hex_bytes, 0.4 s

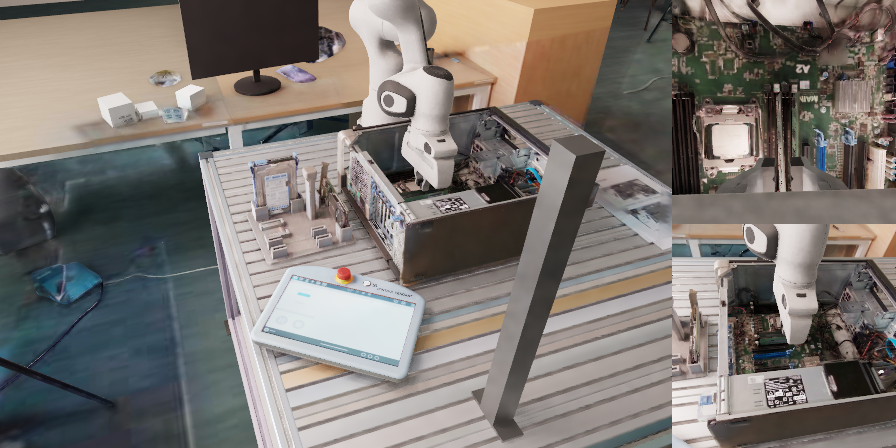R 216 734 1134, -4 100 -8, 33 -7 -94, 12. Camera 812, 0 60 80, 100 0 0

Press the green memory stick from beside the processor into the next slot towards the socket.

8047FA85E800800800D74
